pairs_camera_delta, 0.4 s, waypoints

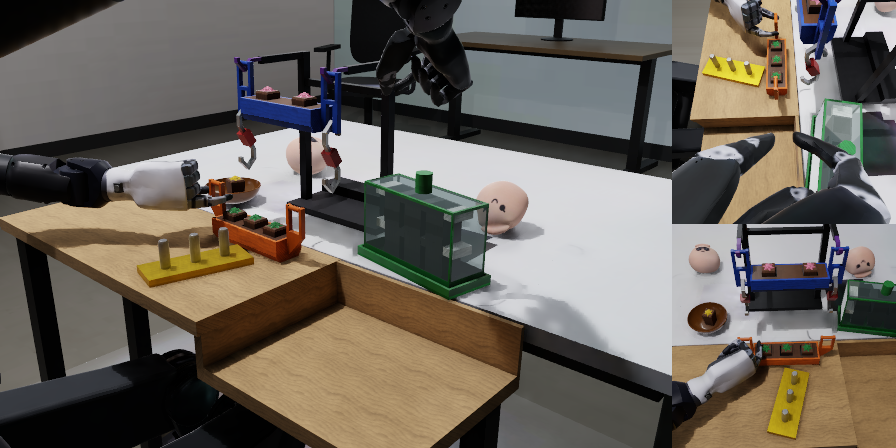R 69 -168 861, -49 50 71, 71 -24 66, 14, tips -4 99 167, -4 133 183, -15 93 120, -33 96 122, -55 97 119. L -201 -51 1157, 69 -9 72, 72 23 -66, 46, tips -1 105 160, -1 173 167, 8 104 106, 27 105 107, 46 109 110. Camera 418, -1 -94 -34

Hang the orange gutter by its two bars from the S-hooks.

R: position x=+0 y=+0 z=+0 rotation rx=-0.1 ry=-0.2 rz=+0.2 grip=+4 thumb thumb_x=+0 thumb_y=+1 thumb_z=+0 index index_x=+0 index_y=-1 index_z=-1 | L: position x=+1 y=+2 z=+1 rotation rx=+0.0 ry=+0.0 rz=+0.1 grip=-4 thumb thumb_x=+0 thumb_y=+0 thumb_z=+0 index index_x=+0 index_y=+0 index_z=+0
